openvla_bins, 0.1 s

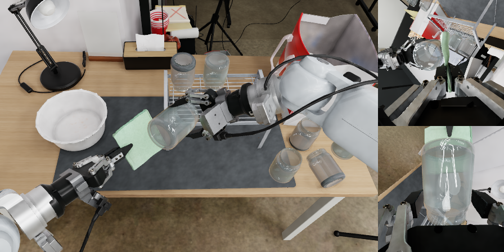R -29 -11 664, -83 22 51, -41 -86 -30, 74. L -132 45 618, 65 -49 58, -70 -8 71, 6. Camera 857, 4 -58 -81

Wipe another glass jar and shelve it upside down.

127 126 127 131 123 140 85 128 128 128 109 143 111 0
